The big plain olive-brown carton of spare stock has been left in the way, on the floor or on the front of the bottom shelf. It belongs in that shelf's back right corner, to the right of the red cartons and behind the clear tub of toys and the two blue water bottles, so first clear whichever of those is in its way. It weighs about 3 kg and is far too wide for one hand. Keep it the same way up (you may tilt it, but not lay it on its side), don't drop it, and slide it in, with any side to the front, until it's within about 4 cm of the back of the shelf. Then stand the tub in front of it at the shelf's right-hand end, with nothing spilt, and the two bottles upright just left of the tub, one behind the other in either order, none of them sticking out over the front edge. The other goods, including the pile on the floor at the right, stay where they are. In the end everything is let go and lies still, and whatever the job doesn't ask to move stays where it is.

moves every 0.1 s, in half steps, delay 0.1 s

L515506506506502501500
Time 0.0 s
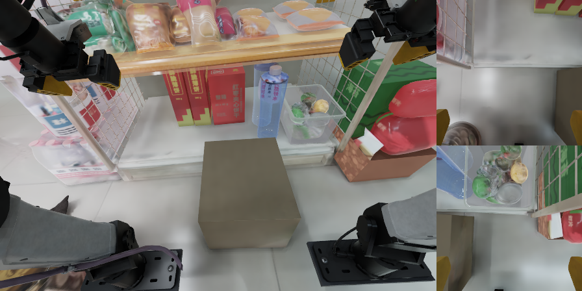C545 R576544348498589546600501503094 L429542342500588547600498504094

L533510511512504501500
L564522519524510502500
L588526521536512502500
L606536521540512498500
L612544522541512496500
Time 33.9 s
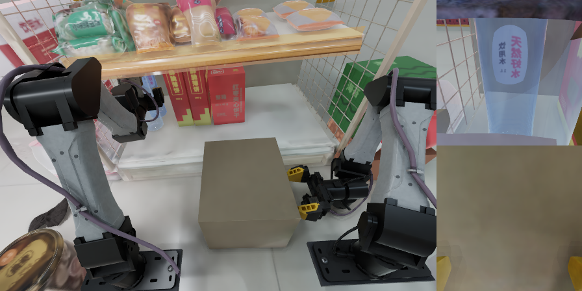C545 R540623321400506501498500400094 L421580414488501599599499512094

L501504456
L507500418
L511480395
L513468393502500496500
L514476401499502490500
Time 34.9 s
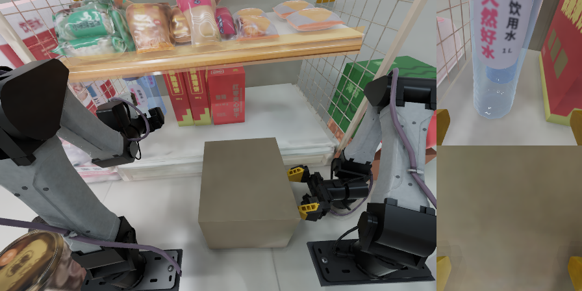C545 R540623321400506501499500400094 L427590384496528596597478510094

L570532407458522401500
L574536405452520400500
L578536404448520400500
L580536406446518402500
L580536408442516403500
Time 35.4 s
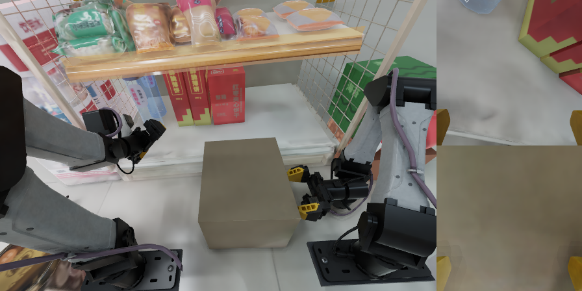C545 R540623321400506501499500400094 L438602364529556577569432524094

L579530414440514405500
L579528422437512407500
L576522431435512409500
L573518433433510411500
L573512439435508415500
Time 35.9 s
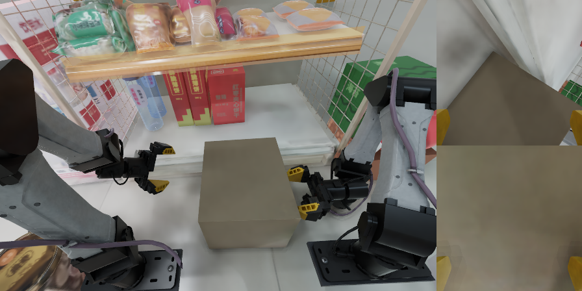C545 R540623321400506501499500400094 L453615343569560540525428564094

L570508443436508417500
L572504447438508421500
L573504453439506425500
L570506461445506434500
L566510467448504442500
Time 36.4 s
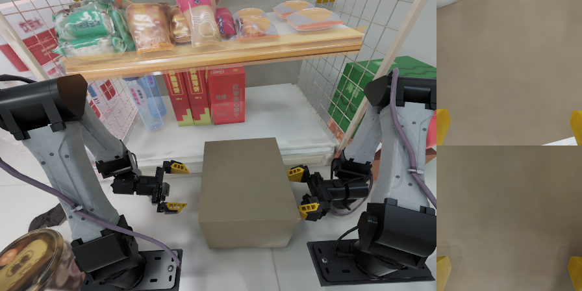C545 R540623320400506501499500400094 L466621328594533509502470595094

L550512481468500460500
L537514490485498474500
L520506502499494486500
L512504505505494492500
L506500505506494497500
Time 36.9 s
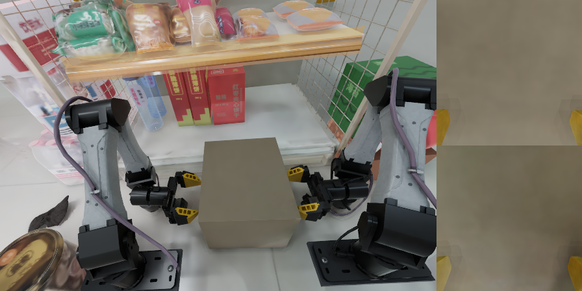C545 R540623320400506501499500400094 L476623321600506498502502600094

L506498503
L506498499
L506498499
L504498496
hold
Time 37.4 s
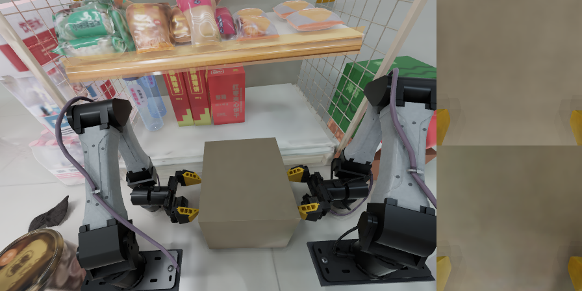C545 R540623320400506501499500400094 L477623322600506500500499600094

hold
L502500496
L500500496
L500500496
hold
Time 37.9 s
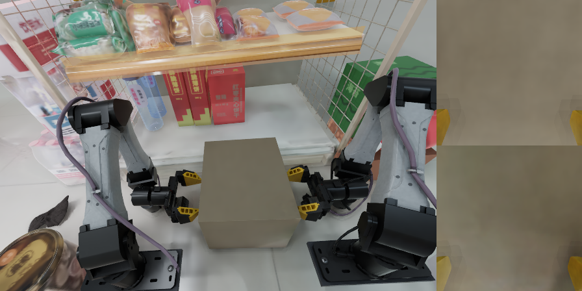C545 R540623320400506501499499400094 L477623322600505501499499600094

hold
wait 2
R492500501 L508500499
R484500502 L516500500
R474500495500498500500 L526500497498502500500
R468500495498498500500 L531498495496504500500
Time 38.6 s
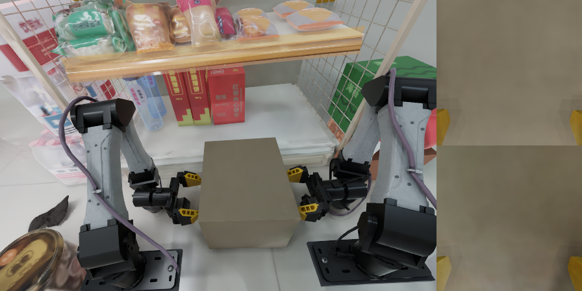C545 R539623320400506500500499400094 L479624321600505499501498600094

R464498478494488499500 L534496481492512501500
R460496462490480499500 L540496466492522503500
R456496441488468499500 L548498449491534505500
R448494420486458501500 L553500431489542505500
R447484428486464503500 L557484452494530499500
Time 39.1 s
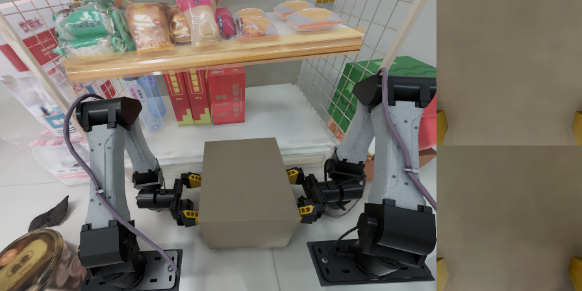C545 R536623319400507499501499400094 L481624320600505499501499600094

R446474436485470505500 L561470474501516494500
R446458422491470505500 L555456453508518497500
R445442408499472506500 L549444435514520497500
R443428395514470505500 L539430416524524499500
R441418389526468505500 L530424407536528500500
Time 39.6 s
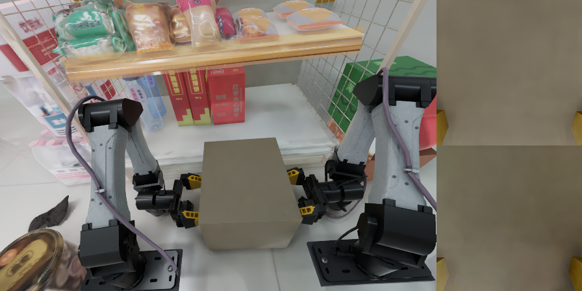C545 R536621317400506499501498400094 L481622318600503500500502600094

R439416393538466506500 L524422406544530499500
R437420395542466506500 L518426403548532499500
R437422407544464507500 L517430413551534497500
R438422417544462507500 L518432423553536497500
R437422425548462507500 L519436434559538498500
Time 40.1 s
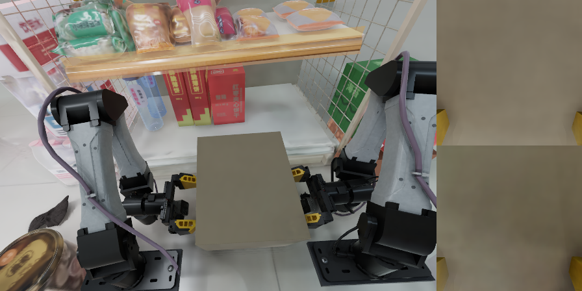C545 R535612312400507498504522403094 L480611311600503502499482598094

R437424427547462509500 L519438434561538498500
R433432451535462508500 L526446461548538499500
R430444479528464505500 L533458487538538502500
R425452502522466502500 L543466513532540503500
R422454516522468502500 L552462524530538503500
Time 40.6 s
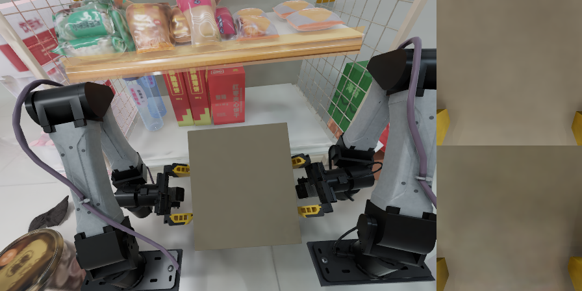C545 R534605315400507493509542410094 L477604315600503501500460592094

R415446521518470502500 L564454525524538502500
R409444525518472504500 L574450524522536502500
R403436526514474503500 L582444523518536502500
R395428525510476505500 L590436520512534501500
R386422530508480505500 L600430523510530501500
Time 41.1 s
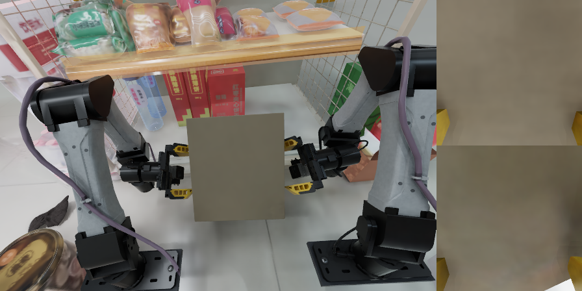C545 R533602329401509489514546412093 L476601331600505498504454589094

R377414537507484507500 L612424528508526499500
R369406539505484509500 L620416527506526497500
R357396541507484511500 L627410535509526495500
R346390550511484513500 L639402541509526495500
R334386553510486517500 L651390540497524494500
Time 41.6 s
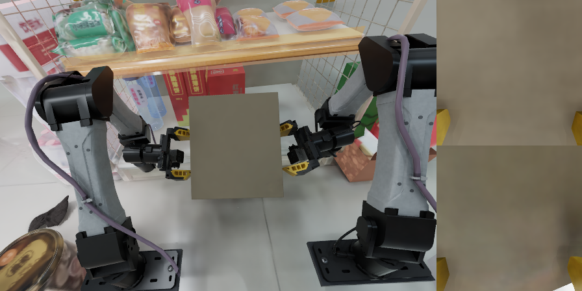C545 R534597340402513487517540410093 L475597343600508496507448585093

R334412545502488518500 L650408524469520493500
R334436533494488519500 L649424501440520496500
R342450532482490518500 L642424487398518499500
R350462531474490517500 L635420482353518505500
R500500500500500500500 L500500500500500500500
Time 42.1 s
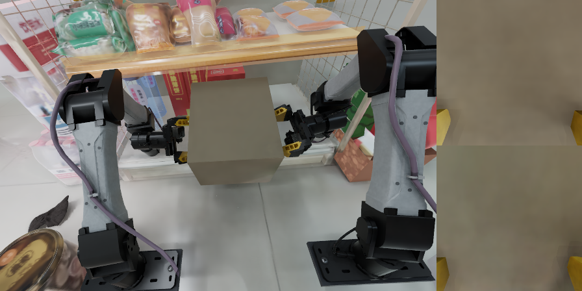C545 R531594354401514491513535407093 L473599361600506504503415552093

R500500500500500500500 L500500500500500500500
R494500483516494498500 L514496481520508502500
R486494497516496500500 L516496484506506501500
R487488493506496501500 L518496486504506500500
R486488497506496501500 L517496490504506500500
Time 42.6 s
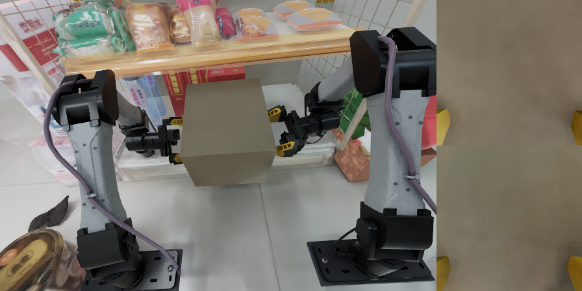C545 R529595354401513491512533406094 L471599361600507506502418557093

R488488499506498501500 L517496490502506500500
R488488499506498501500 L517496490502506500500
R463484486502494498500 L542490466473514505500
R440480476498492498500 L567484441443522510500
R430470475488494501500 L577468436412522511500
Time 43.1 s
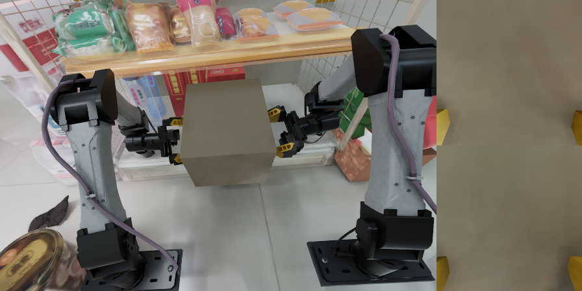C545 R528595354401515492512537408094 L471599360599507508501418557094

R422460474476494503500 L585454433388522512500
R416450477465494508500 L594442449381520508500
R410442480457492512500 L600430464379520505500
R409440486450486515500 L608436485401522500500
R406442492448480517500 L615440498422524498500
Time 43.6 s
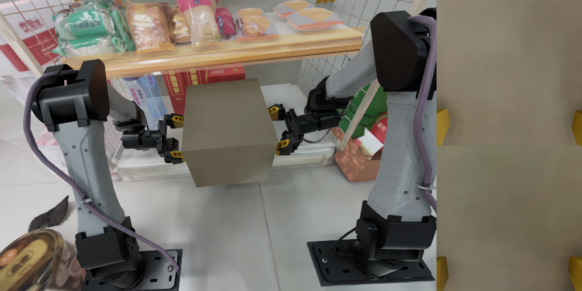C545 R528595356402520500506530405094 L471596357599511507499458591094

R405444504461478522500 L621444513450522493500
R399448520479480530500 L626444527471518487500
R397452521495480532500 L632446528484518484500
R395454521503482532500 L636448526494518483500
R400456510505482533500 L630450512496516483500
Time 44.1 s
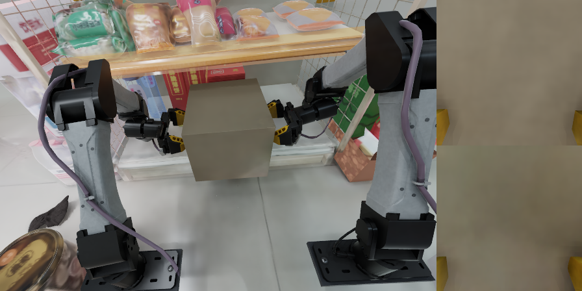C545 R528592362403524496505504400094 L472593364599514501500492600094

R404456498503482532500 L623450499493516485500
R426466496503486528500 L598458488489512491500
R446476496504492523500 L574468484484510496500
R460484498504494519500 L558474486484508498500
R474490499503498514500 L541478488482506498500
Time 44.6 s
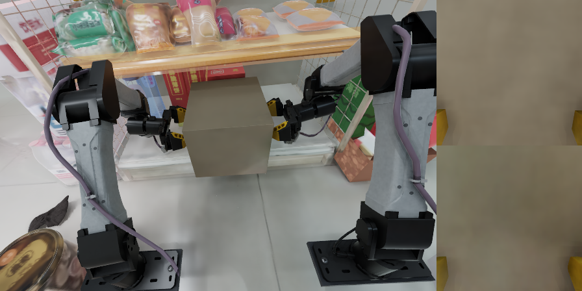C545 R528592365403523495505499400094 L472593367599514502499492600094

R472490499505496515500 L544478486484506498500
R470490499502496516500 L546478487486508497500
R470490499505496515500 L546478487488508497500
R470490501505496515500 L546478487490508497500
R470490501505496515500 L546478487490508497500
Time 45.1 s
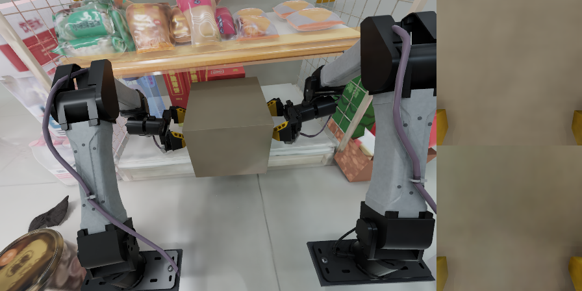C545 R528592365403522495504499400094 L472593367599514503498495600094

R470490501505496515500 L546478487490508497500
R470490501505496515500 L546478487490510497500
R470490501505496515500 L546478487490510497500
R470490503505496513500 L546478487492510497500
R470490503505496513500 L545480489494508497500
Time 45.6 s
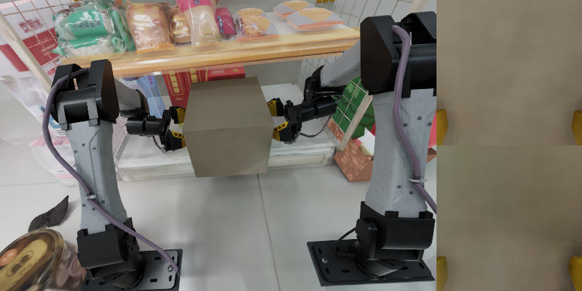C545 R528592364403522495505499400094 L472593367599514502498496600094

R470490501503496512500 L545480489494508497500
R470490501503496512500 L545480489492510497500
R470490503505496513500 L545478489494510497500
R500500500500500500500 L500500500500500500500
hold
L504498498
L506498499
L506498499
R504500498 L500498498498500504500
R512498497502500500500 L492498497495500510500
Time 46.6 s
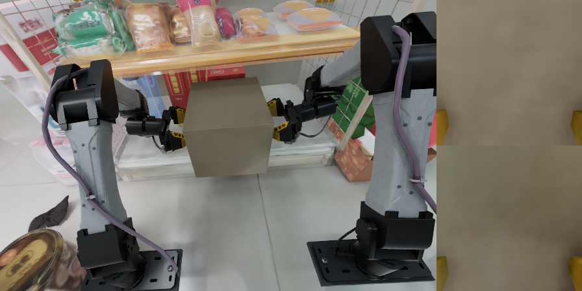C545 R529592364403522495504499400094 L472593367599514503498497600094

R515506490511500495500 L485496492500500516500
R514514485521500490500 L477490486508502521500
R522518466537500476500 L469482473536504524500
R527516451548500463500 L461482466564508527500
R540506446560502448500 L454490463591512530500
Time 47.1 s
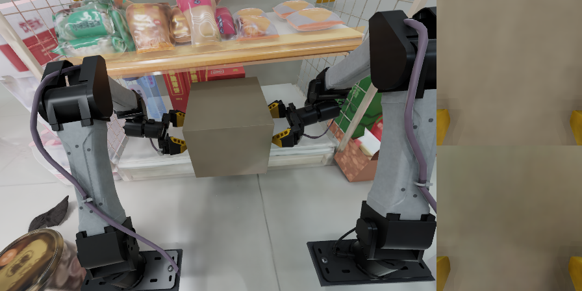C545 R530594361403526498505511401094 L471597364598522502500492600094

R550502447569502439500 L452496463609518532500
R563504452572500429500 L455500471619524535500
R575510458574500423500 L458500480623528537500
R584516465579494416500 L461498492625532539500
R588516465578490412500 L464496498625536539500
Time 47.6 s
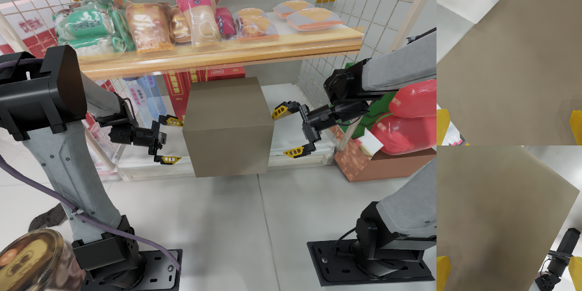C545 R537591347422559519524557421094 L463599357592537511519431570094

R592514469576484405500 L465496508623540539500
R591514471575480401500 L468496515622542541500
R587512473573478397500 L472496521621546539500
R583510474569476395500 L473494523617550538500
R575508480567476396500 L479496528615556536500
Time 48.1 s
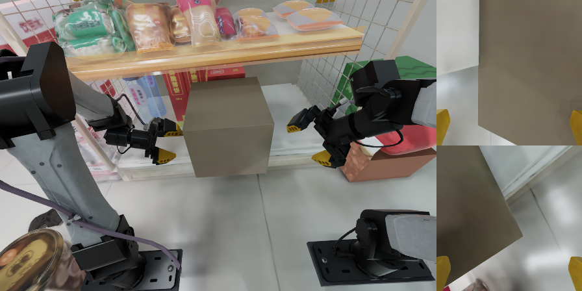C545 R549590339454575547562565457094 L459602358588545517544411509094

R570504483567476396500 L483498532613560536500
R564506487563480400500 L492502537611564532500
R559504490556484403500 L500508540606568527500
R555506496541492420500 L512516535601572519500
R553506497527498434500 L523516533599574512500
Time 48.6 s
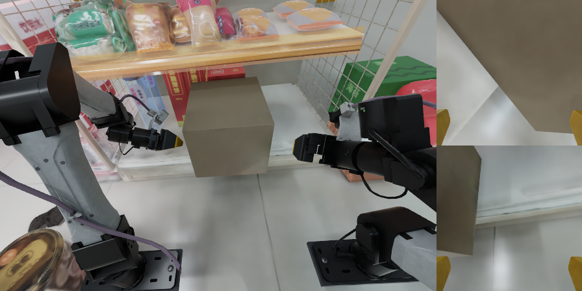C545 R556590332484560578597524501094 L459605361585550514546439435094

R542502502515504455500 L529512533598570502500
R530502505505504472500 L535506534595568494500
R521500506502506484500 L532498536584554489500
R515502506501504490500 L530492537576542486500
R514502503501506492500 L531484531556524488500
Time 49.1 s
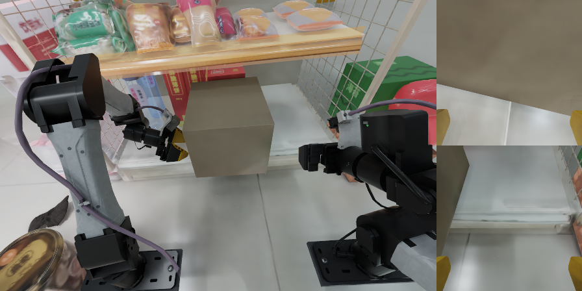C545 R560590332494554584600503504094 L465610363588547500513474404094

R514502503499506494500 L537482528539514490500
R512502503498504496500 L528480521523506492500
R506502503 L515480512511502493500
L503482510507498495500
L501482510509498495500
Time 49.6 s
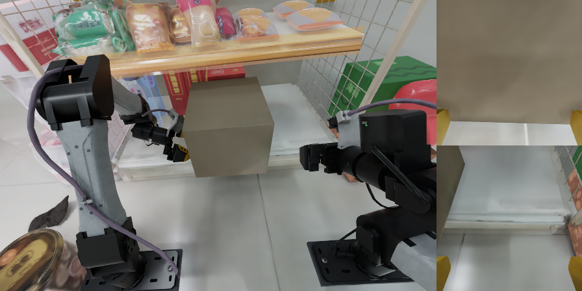C545 R561590332497554584600500504094 L471611365590544498501495400094

L499482510507498495500
L499482510507498495500
L499484510508498497500
L499486510506498497500
L499488506
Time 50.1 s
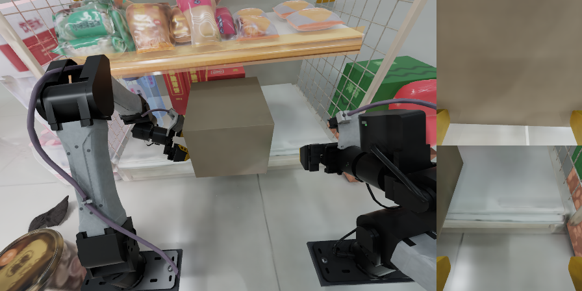C545 R562591332498555584600500503094 L471610366591542499501496400094

L500488504
L500488504
L500490504
L500490504
L500492504
L500492504
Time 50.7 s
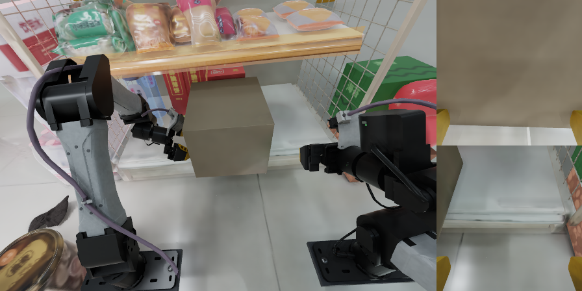C545 R562591332498555584600500503094 L471610366591542500501497400094

L500494502
L500496502
hold
hold
hold
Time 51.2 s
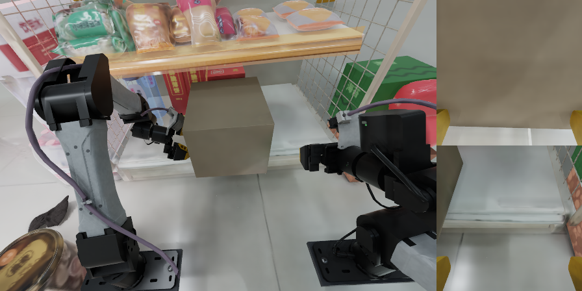C545 R562591332498555584600500503094 L471609366591542500501498400094

hold
L514492501502502496500
L528484503503504492500
L542470500502506484500
L557456498502506476500
L577446496503510470500
L599434492504512464500
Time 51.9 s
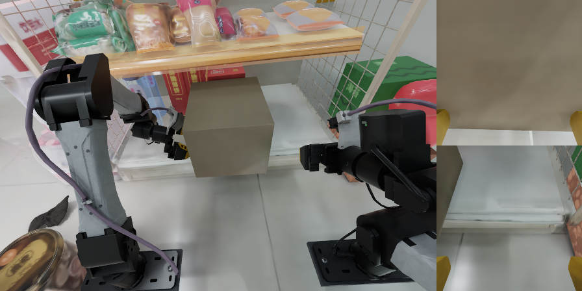C545 R562591332498555584600500503094 L472608367591541500501499400094

L620434486504514464500
L633434478500516466500
L636436470493518469500
L633440464487518472500
L625448459484518478500
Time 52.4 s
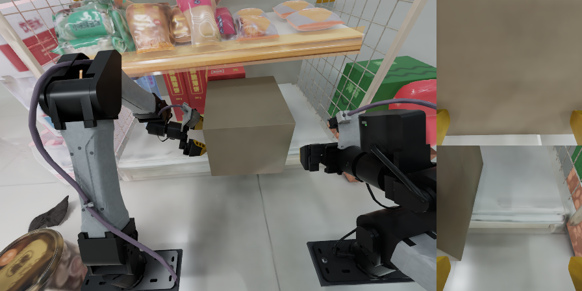C545 R562591332498555584600500503094 L486605368594535500497507400094

L621454454482518482500
L620462452481518486500
L620468450481520488500
L620474450481520492500
L618478452485518494500
